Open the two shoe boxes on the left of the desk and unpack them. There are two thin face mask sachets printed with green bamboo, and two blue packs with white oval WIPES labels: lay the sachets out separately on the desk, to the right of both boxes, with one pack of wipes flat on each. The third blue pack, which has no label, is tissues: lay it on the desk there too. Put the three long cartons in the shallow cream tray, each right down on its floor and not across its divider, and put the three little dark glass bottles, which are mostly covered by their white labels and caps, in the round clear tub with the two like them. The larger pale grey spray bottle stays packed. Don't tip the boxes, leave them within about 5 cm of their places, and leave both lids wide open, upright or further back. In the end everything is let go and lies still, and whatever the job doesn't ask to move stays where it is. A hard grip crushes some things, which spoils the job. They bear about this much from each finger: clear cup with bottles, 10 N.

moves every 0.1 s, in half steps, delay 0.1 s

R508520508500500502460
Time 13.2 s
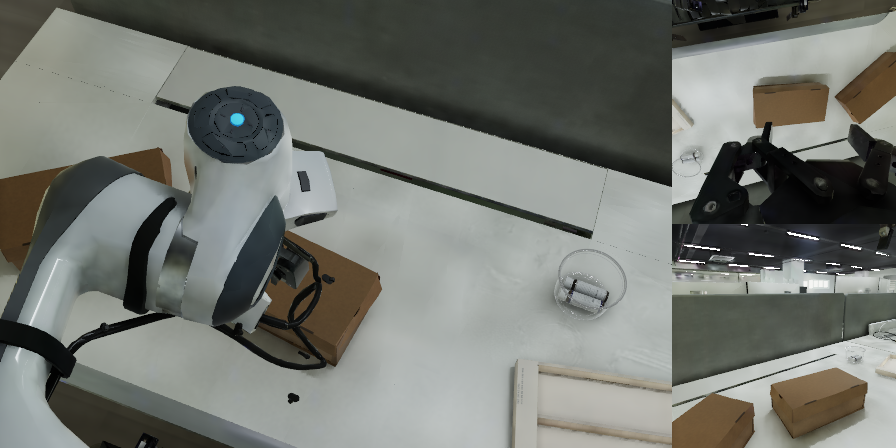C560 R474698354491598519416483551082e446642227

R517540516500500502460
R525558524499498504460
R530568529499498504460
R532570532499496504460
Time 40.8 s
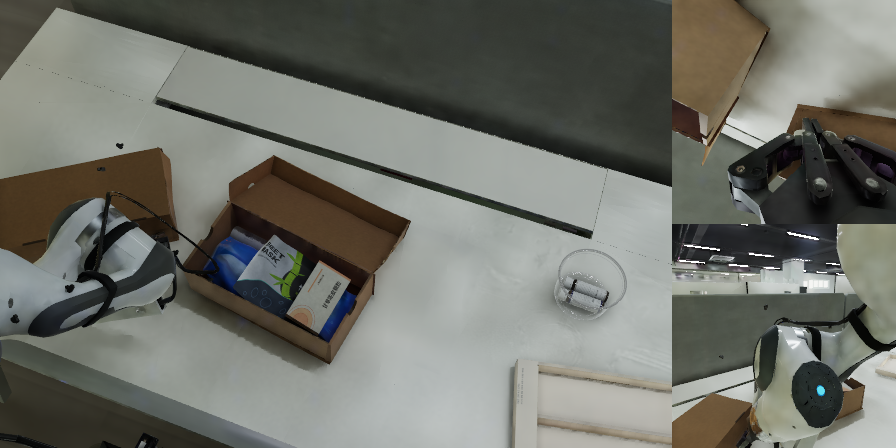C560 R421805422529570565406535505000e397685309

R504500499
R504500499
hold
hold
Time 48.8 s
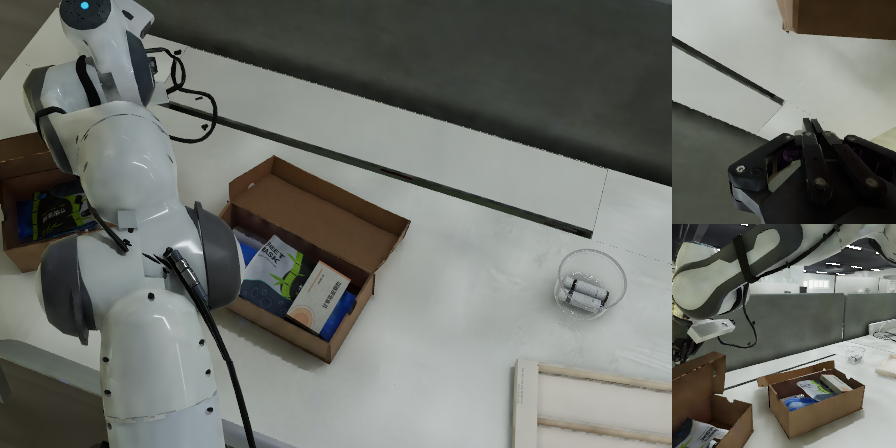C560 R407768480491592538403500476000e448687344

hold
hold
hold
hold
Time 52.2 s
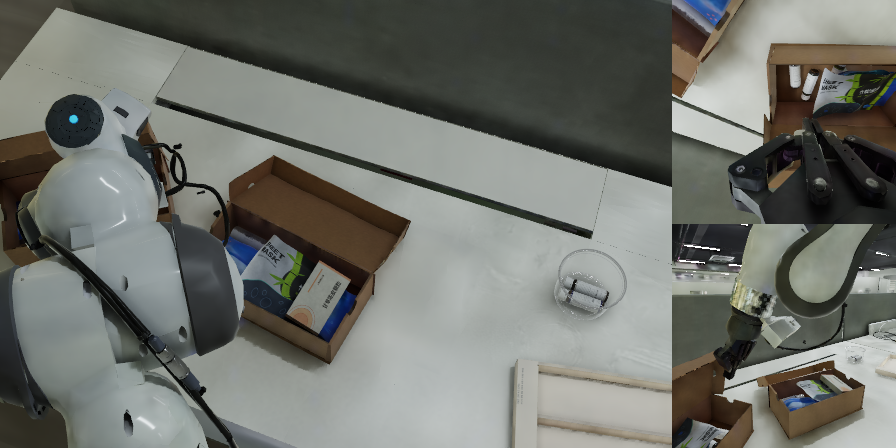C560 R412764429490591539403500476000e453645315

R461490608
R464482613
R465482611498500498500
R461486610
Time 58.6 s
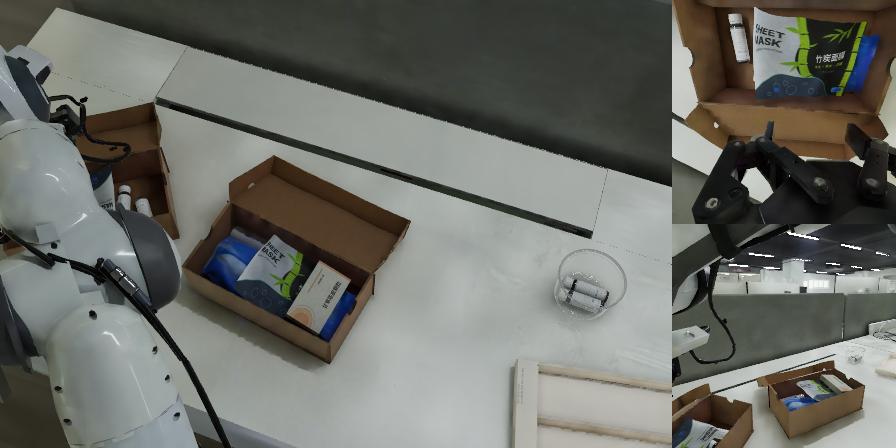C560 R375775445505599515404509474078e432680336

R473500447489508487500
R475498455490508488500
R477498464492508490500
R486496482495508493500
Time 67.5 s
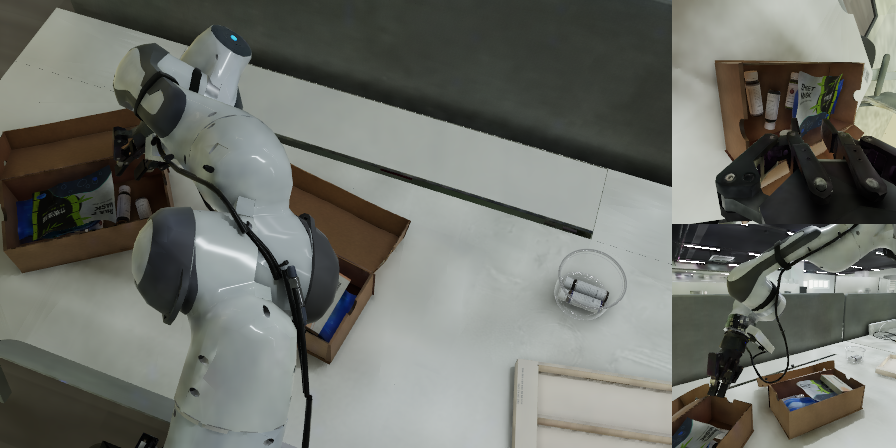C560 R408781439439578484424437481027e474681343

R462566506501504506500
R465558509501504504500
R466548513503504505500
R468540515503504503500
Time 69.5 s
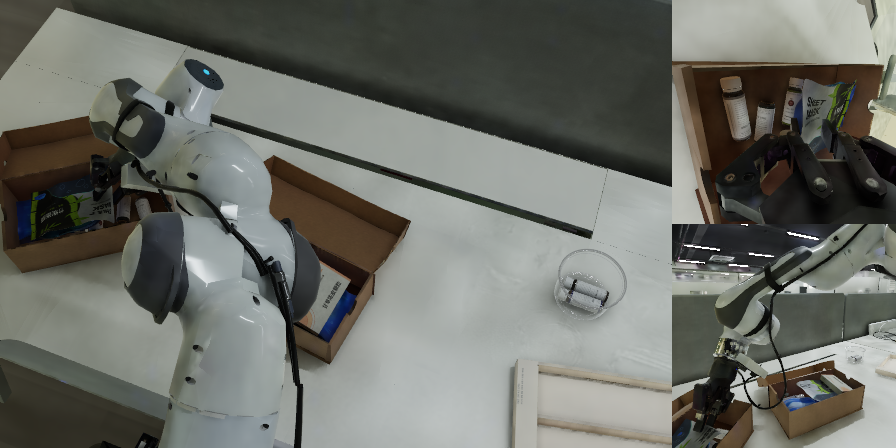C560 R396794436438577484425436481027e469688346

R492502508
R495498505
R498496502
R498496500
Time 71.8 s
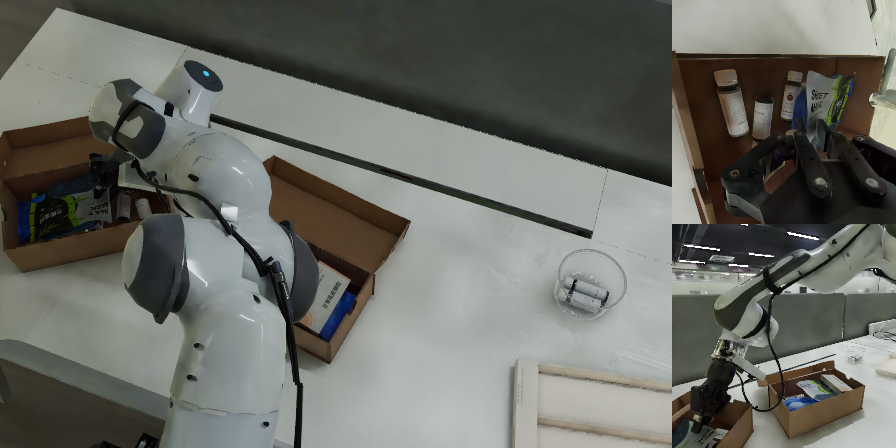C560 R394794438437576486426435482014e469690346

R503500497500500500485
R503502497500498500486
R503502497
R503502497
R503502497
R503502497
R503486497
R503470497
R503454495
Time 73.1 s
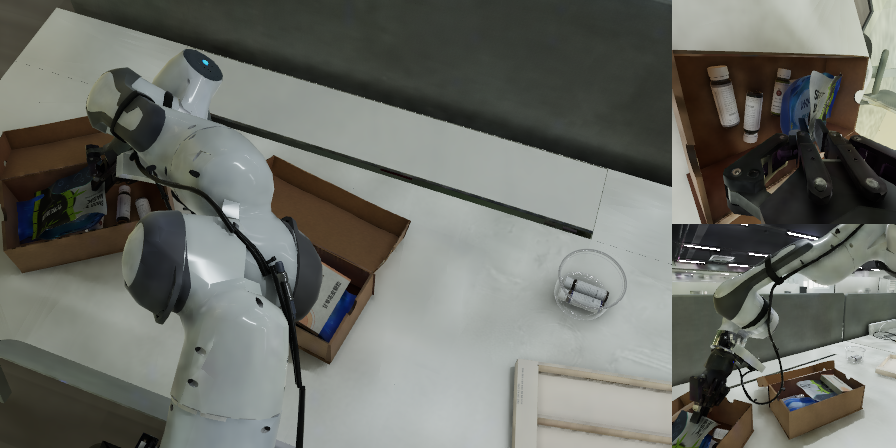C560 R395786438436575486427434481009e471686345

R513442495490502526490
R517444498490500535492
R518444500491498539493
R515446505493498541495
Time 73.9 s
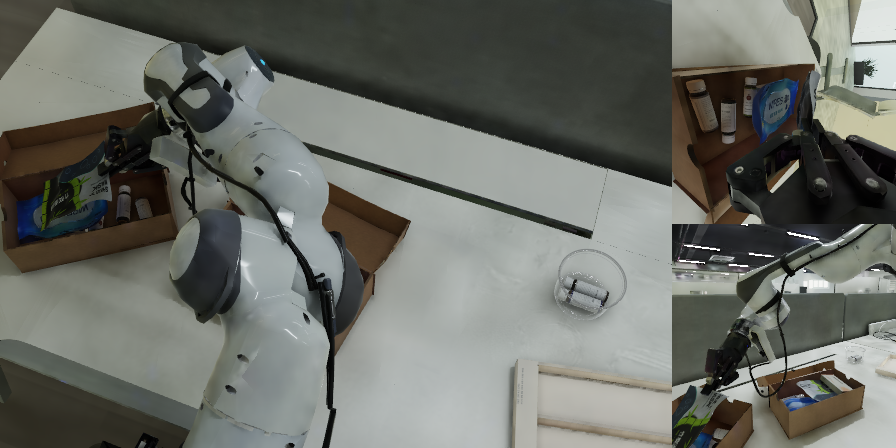C560 R401772436418554480447416489004e482687343

R483488521502500511496
R485488519502500511496
R489490520502500509496
R493492521503500507496
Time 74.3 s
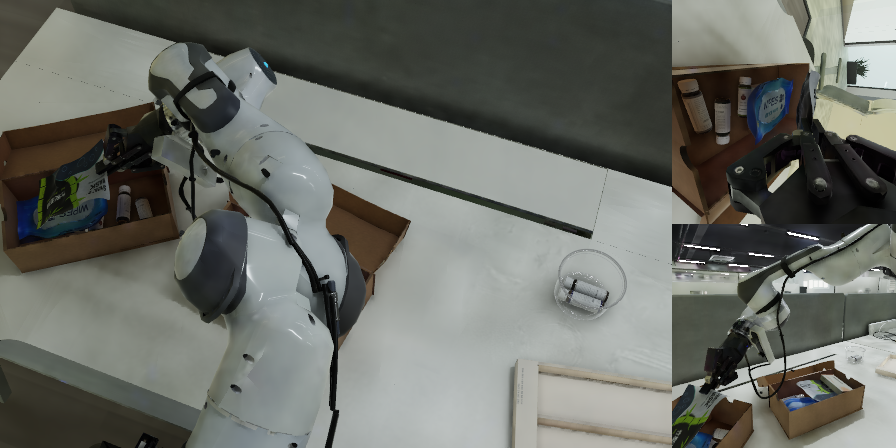C560 R399771436417551479450414490004e483689343

R498496520
R499496514
R498498508
hold
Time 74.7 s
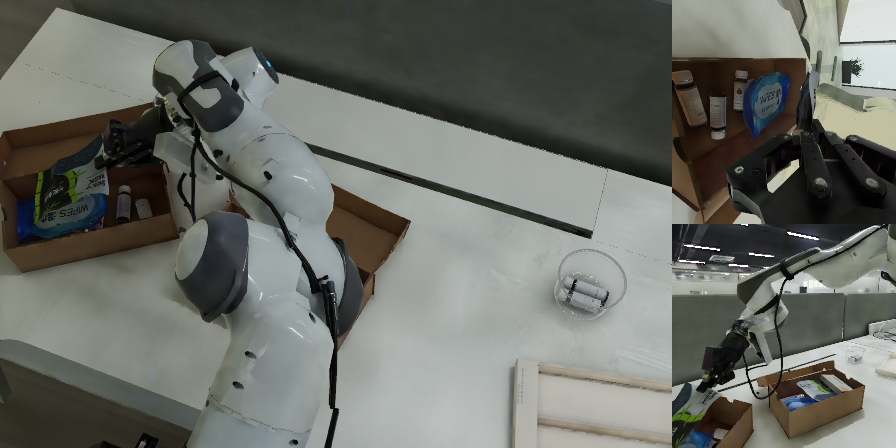C560 R399771438415550480452413489003e482691344

hold
hold
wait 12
R526498494500506500497
R549496491500512500497
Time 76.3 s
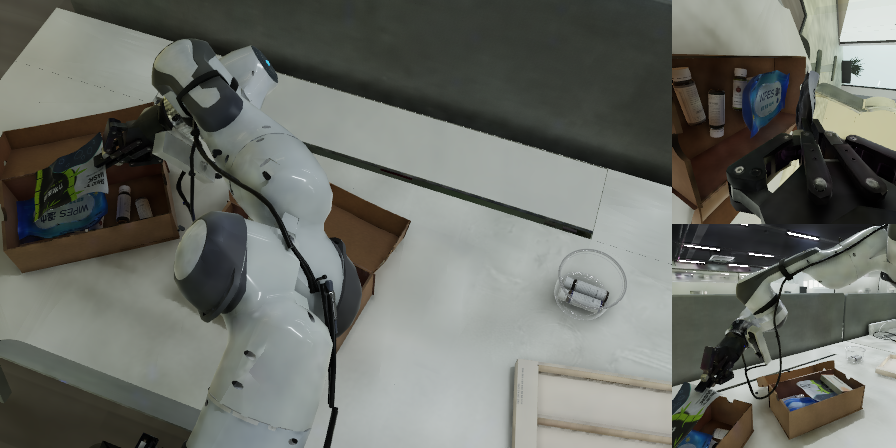C560 R399771439415550480452413489003e483690344

R570494489500518500497
R581490485502522498497
R582488482502524498497
R577486478502522498497
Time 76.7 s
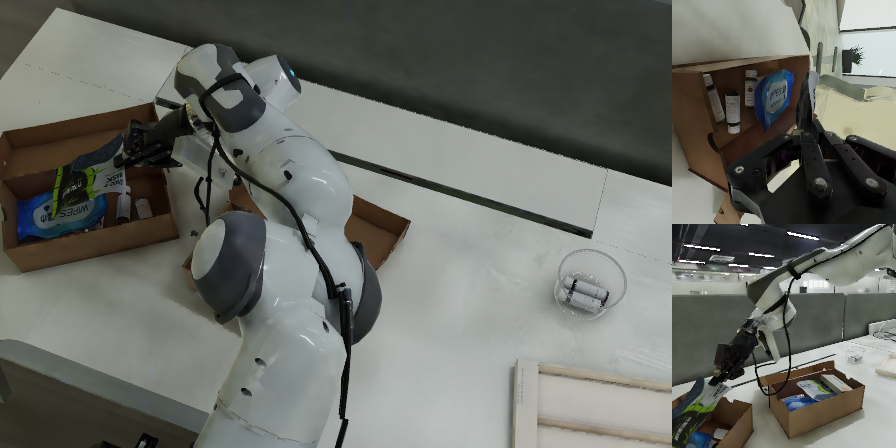C560 R411770438414549488451413494003e489686340

R571486477502522498497
R566486478502522498497
R566486480502522498497
R566486480503522497497
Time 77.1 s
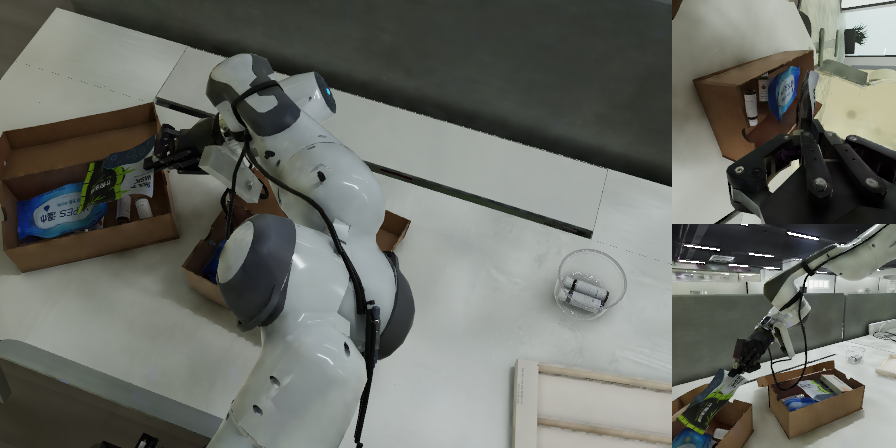C560 R423770436413549497451413500003e497679335

R566484482505522497497e529444453
R566484482505524497497
R568484482505524497497
R570486481503522497497
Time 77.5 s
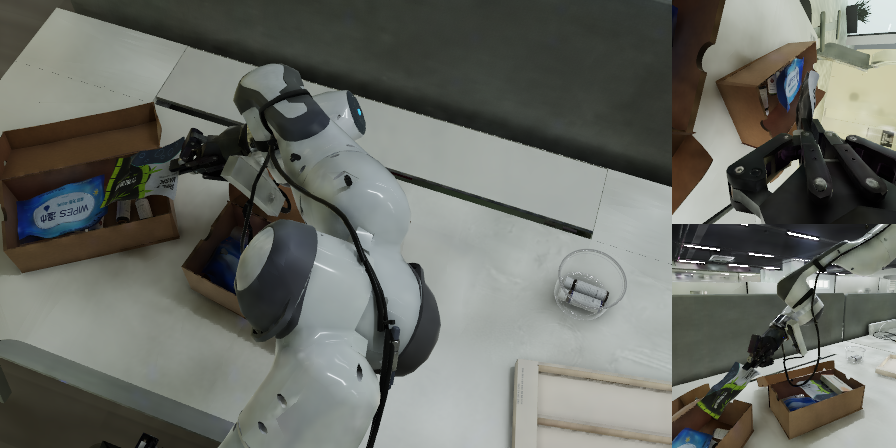C560 R435769435413549508451413506003e502674329

R569486483503522497497
R567484484503522497497
R567484486503522497497
R565482486503522497497
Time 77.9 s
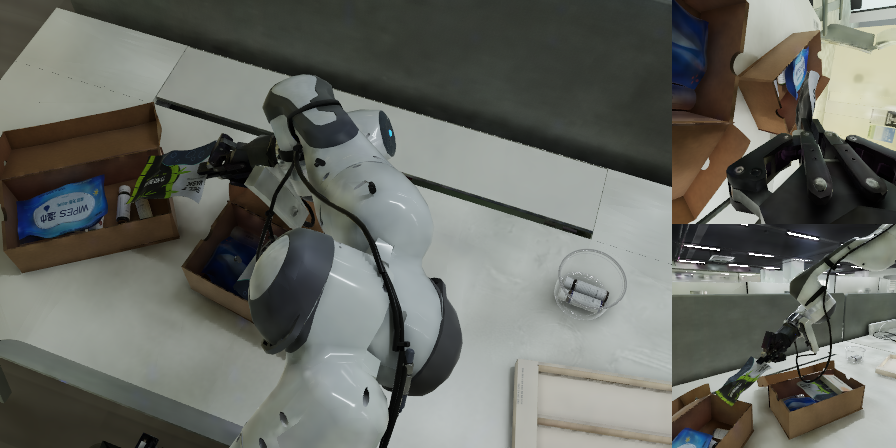C560 R447768433415549517452413512003e506669323

R565482486505522497497
R565482486505522497497
R565482486505522497497
R564482488503522497497
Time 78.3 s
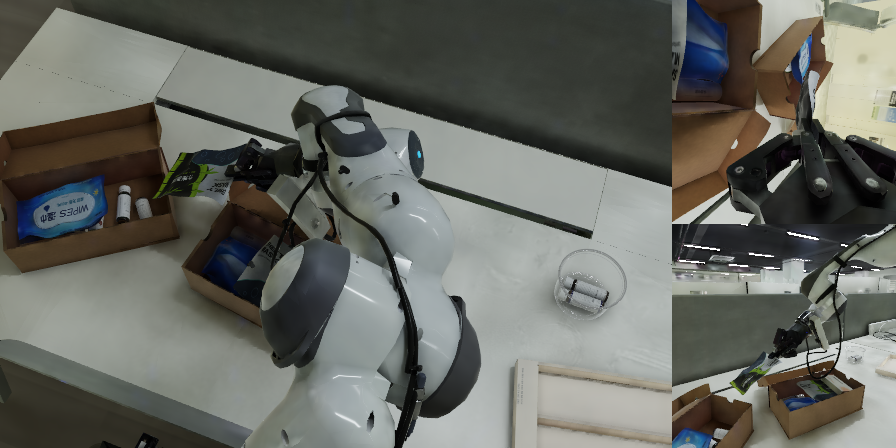C560 R459767431417549527453413517003e509665317

R564482488503520497497
R564480490503520497497
R564480490503522497497
R566480490505522497497
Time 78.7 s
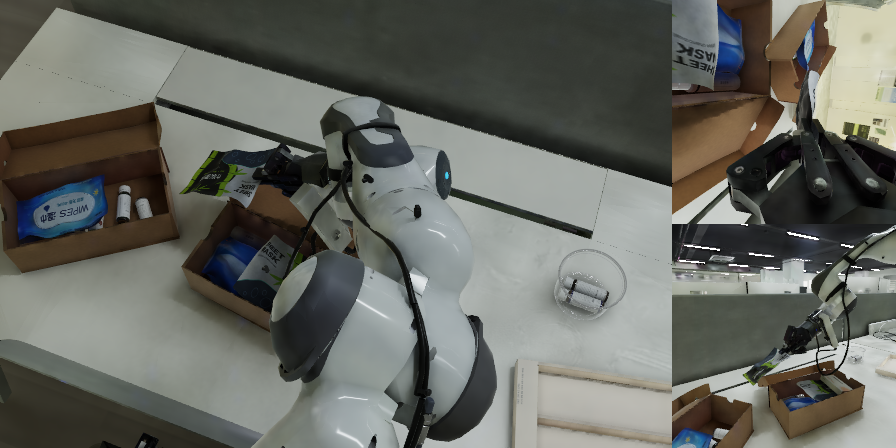C560 R471766429421550536455413522003e511662312

R566482490505522497497
R566482490503520497497e499472469
R565482492503520497497e496474470
R565482492503520497497
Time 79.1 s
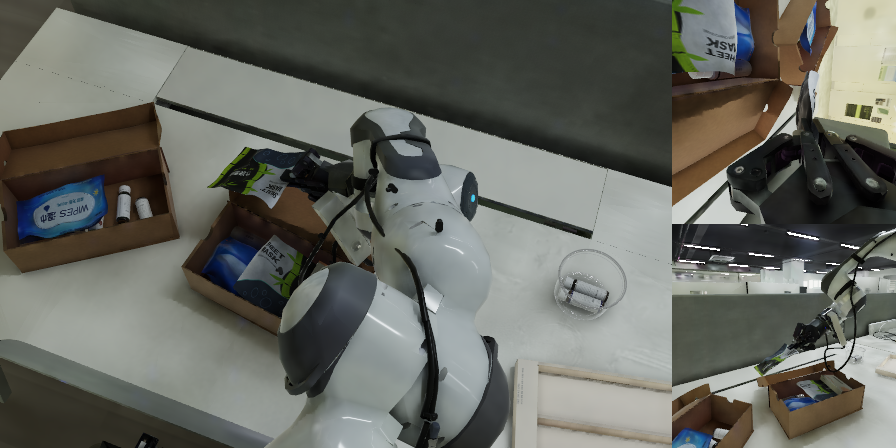C560 R482765428425549545459413527003e513660307

R566484490501520496497
R568486491501522496497
R570486489501522496497
R570486489501522496497
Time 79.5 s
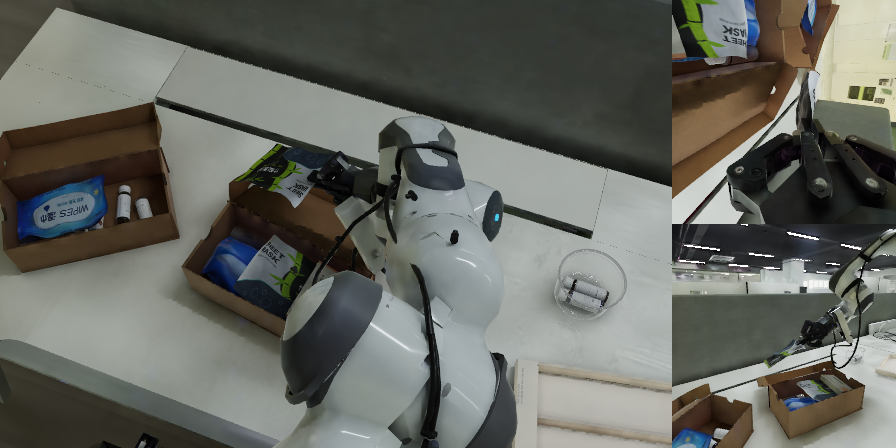C560 R494763426431549553462413531003e513658303

R570486489501520494497
R570486491501520494497
R568486491501520496497
R567488493501520496497
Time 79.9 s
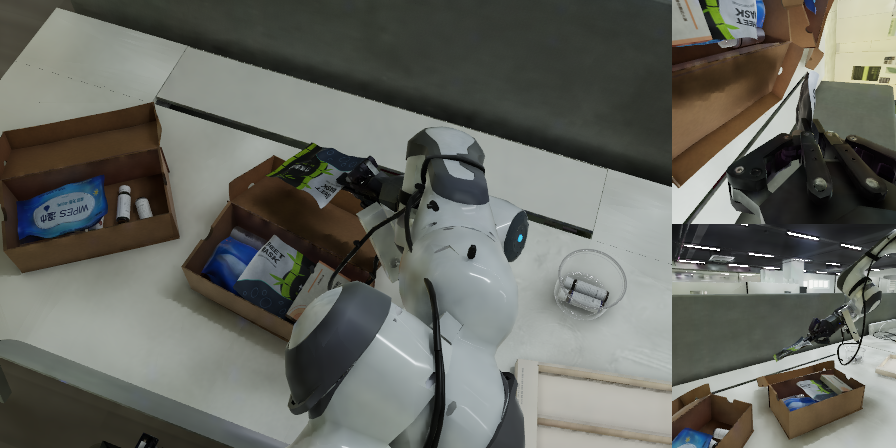C560 R506762424437549560466413535003e514656300

R569488493501520496497
R569488493501520496497
R569486493503522497497
R569486493503522497497
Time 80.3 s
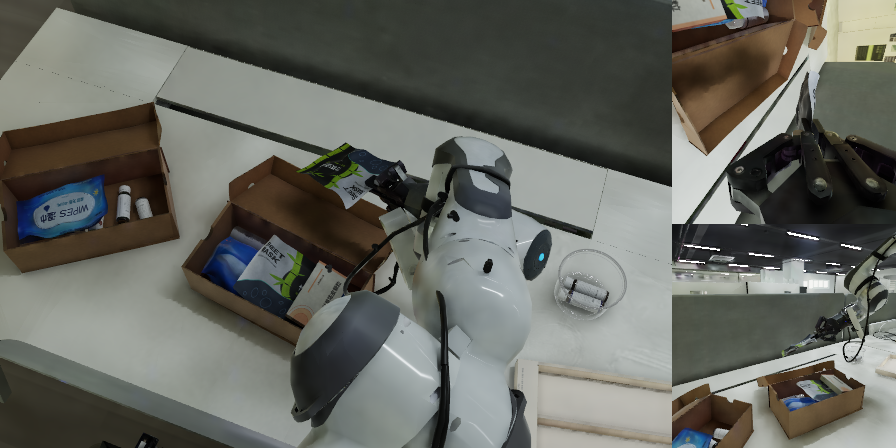C560 R518762422444550567470413539003e515655297

R571488493501522496497e494488488
R569492493501520496497e496490491
R571498495501522496497
R570502497501522496497
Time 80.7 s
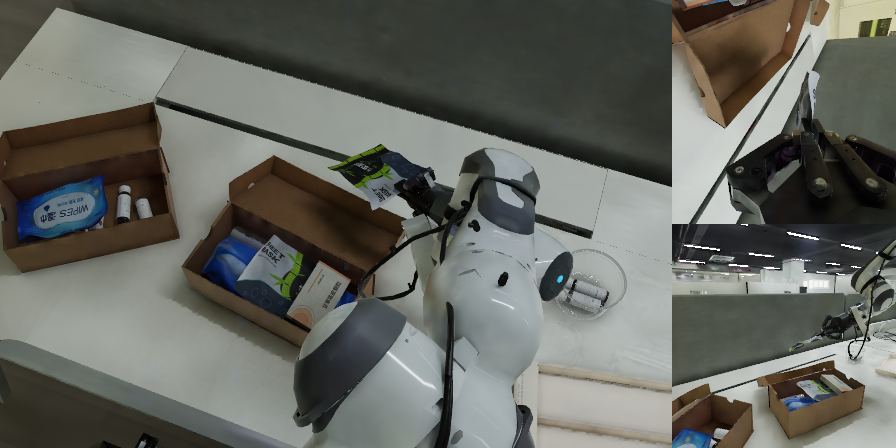C560 R528762420451550572474413542003e516655295

R570508499501518496497
R571514502503514497497
R570522506503508497497
R569532511504506499497
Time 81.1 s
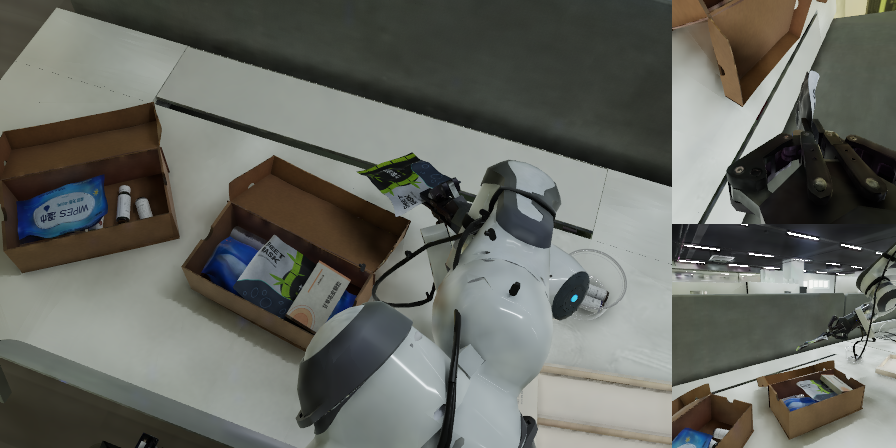C560 R540764417459551576477414546003e517656294

R566544515
R562554516
R558562517
R553564518504494499497
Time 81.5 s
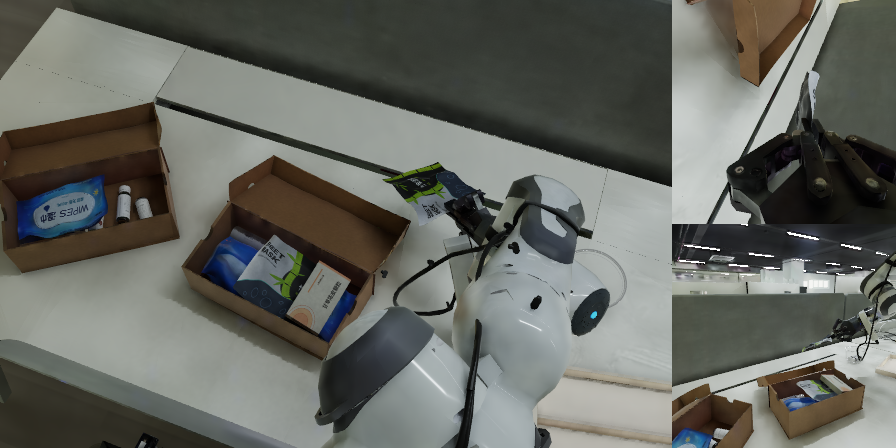C560 R549769415462551577478414547003e520659294

R551564520504494501497
R550564522504494501497
R550566522504494499497
R550568522504494499497
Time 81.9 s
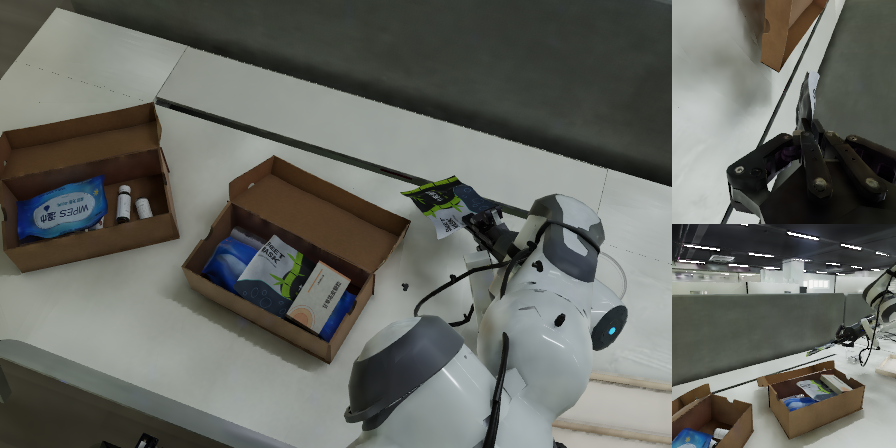C560 R558779413462551577478414546003e527668295

R546568523504492499497
R540564523504492501497
R532554524504494501497
R521550523502494500497
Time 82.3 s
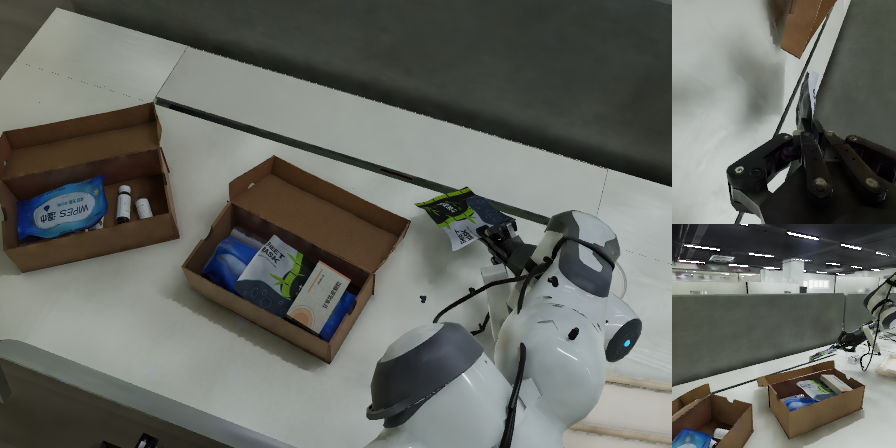C560 R565787413462551577478414546003e531676296

R513544523502494498497
R507538524502494498497
R503530523502494498497
R500528520502494498497
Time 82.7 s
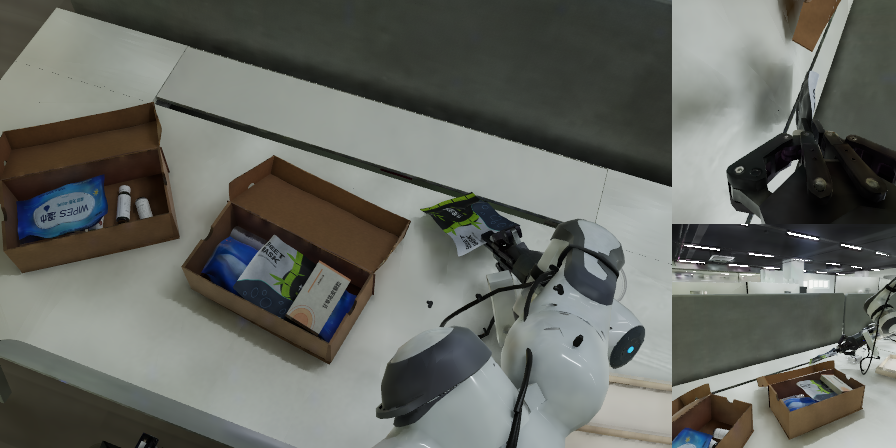C560 R567791413462550578479414545003e532680297

R500528518500494498497
R498530518500494498497
R498532518500494498497
R498530518500494498497
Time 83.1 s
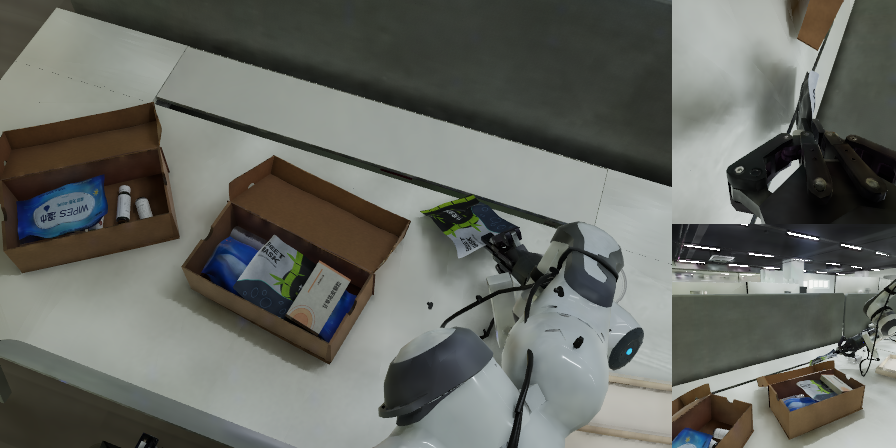C560 R567793413462550578479414545003e533682297

R498526518
R498520518
R498516518
R498514518
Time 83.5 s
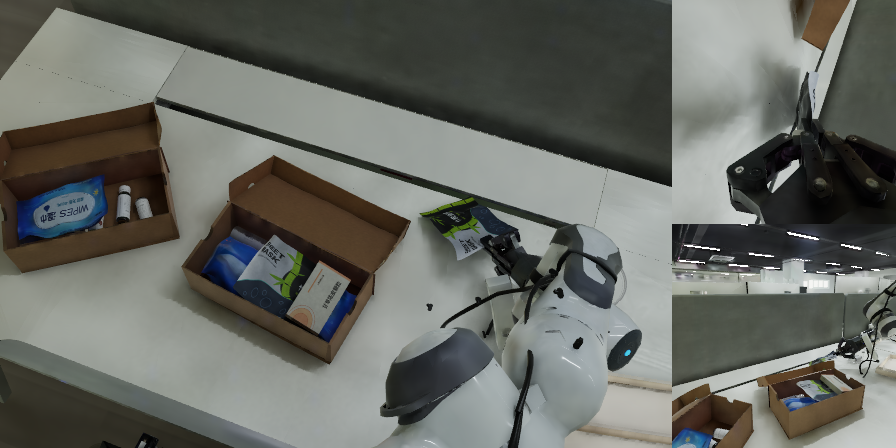C560 R567795414461550577478414545003e533684298

R498512516
R497508512
R499506506
R498504502
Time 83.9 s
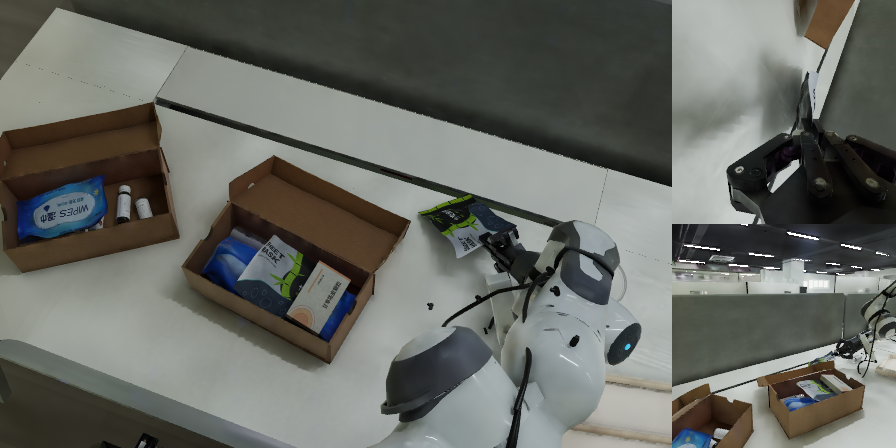C560 R567796416460550577476414544003e534686299

hold
hold
hold
hold
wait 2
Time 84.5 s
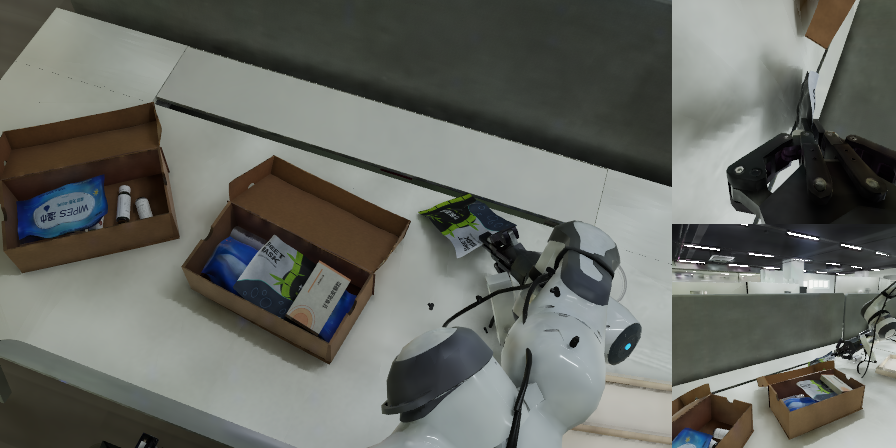C560 R567797416460550577476413544003e534686299

hold
hold
hold
hold
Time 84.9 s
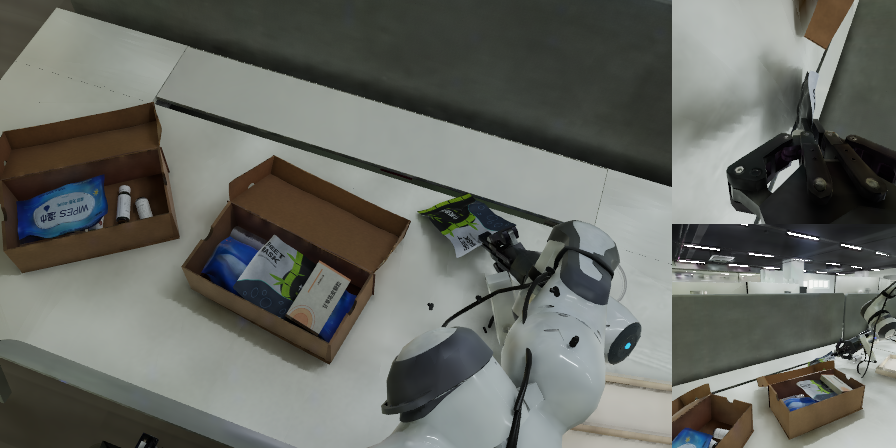C560 R567797416460550577477413544003e534686299

hold
hold
hold
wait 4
R503514495491500494523
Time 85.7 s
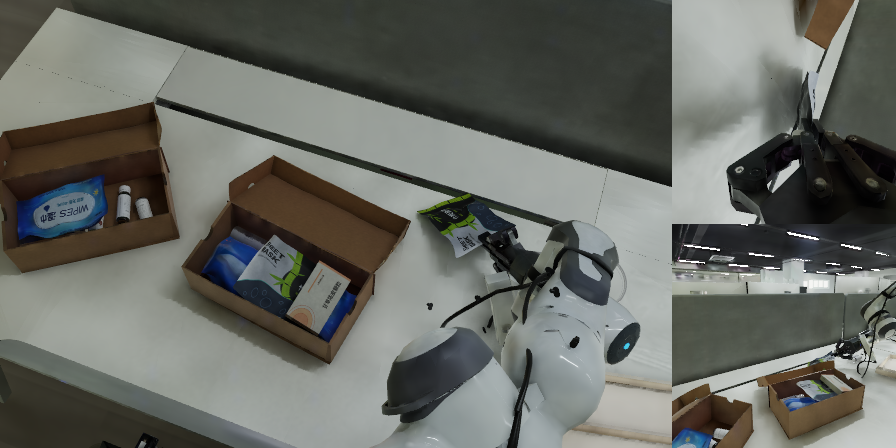C560 R566797416460550577477414545003e534686300

R504528493480500489523
R504536491472500486521
R503532495469500483512
R511518488472498486500
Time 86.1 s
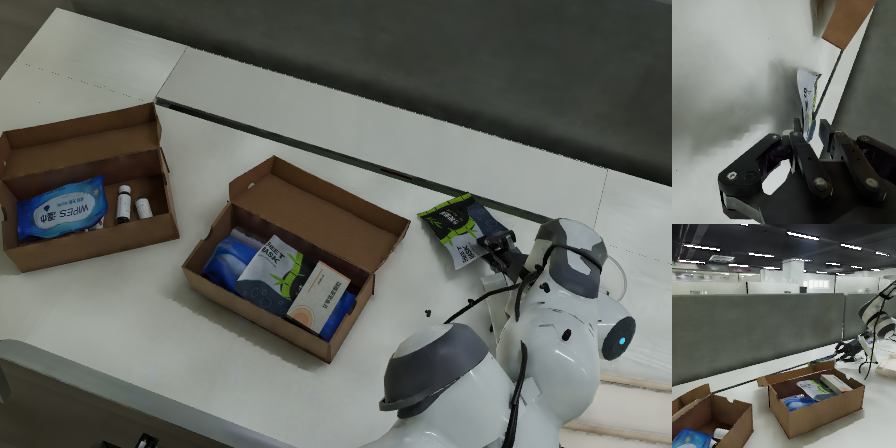C560 R566804414463560571473420554026e533686302

R517504479480498489500
R522490474487500493500
R530470466493500494500
R530456458
